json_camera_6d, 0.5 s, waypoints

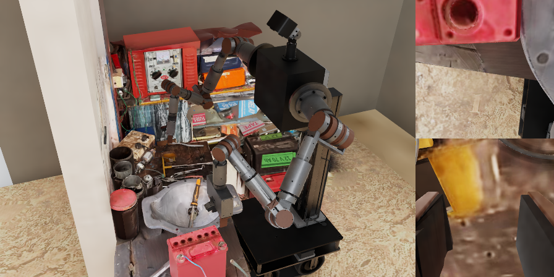R -202 3 2247, -13 87 48, -1 -48 88, 30. L 42 284 1531, 1 83 56, -34 -52 78, 72. Camera 1358, 0 -83 -56
{"right": {"position": [-0.202, 0.003, 2.247], "rotation": [-0.992, -0.106, -0.073, -0.012, -0.483, 0.875], "gripper": 0.030}, "left": {"position": [0.042, 0.284, 1.531], "rotation": [-0.939, 0.197, -0.282, -0.344, -0.521, 0.781], "gripper": 0.072}}

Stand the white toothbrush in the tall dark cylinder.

{"right": {"position": [-0.199, -0.029, 2.311], "rotation": [-0.982, -0.184, 0.027, 0.128, -0.559, 0.819], "gripper": 0.030}, "left": {"position": [0.042, 0.284, 1.531], "rotation": [-0.938, 0.198, -0.283, -0.345, -0.522, 0.780], "gripper": 0.072}}
